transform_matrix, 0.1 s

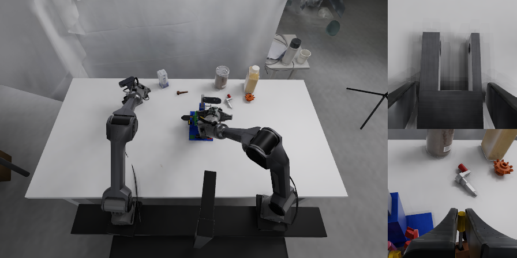R 430 -101 120, 78 -34 -53, -29 -94 18, 8. L 581 336 20, 45 32 -83, 57 -82 0, 67. Camera -173 38 927, 52 -2 -85, -1 -100 2
right matrix: 0.557 -0.288 0.779 0.430 -0.009 -0.940 -0.341 -0.101 0.831 0.183 -0.526 0.120; gripper: 0.008
left matrix: 0.684 0.572 0.451 0.581 0.476 -0.820 0.318 0.336 0.552 -0.003 -0.834 0.020; gripper: 0.067

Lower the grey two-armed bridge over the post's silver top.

right matrix: 0.622 -0.263 0.738 0.433 -0.010 -0.945 -0.327 -0.102 0.783 0.196 -0.590 0.117; gripper: 0.000
left matrix: 0.684 0.573 0.452 0.581 0.476 -0.820 0.318 0.336 0.552 -0.003 -0.834 0.020
